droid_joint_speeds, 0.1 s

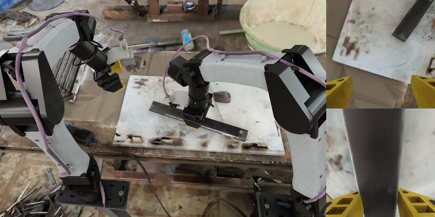R joints 48 118 88 -61 0 -24, 254 -9 50, -2 -2 -100, 95 -32 -1, 37. L joints 5 95 79 -67 26 75, 326 247 160, 15 -43 -89, -95 -31 -1, 71. Camera -163 18 703, 57 11 -82, 10 -99 -7

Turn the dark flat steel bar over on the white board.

[-0.21, -0.56, -0.40, 0.41, -0.43, -0.30, 1.00, 0.06, -0.07, 0.11, -0.21, 0.01, 0.07, 0.24]
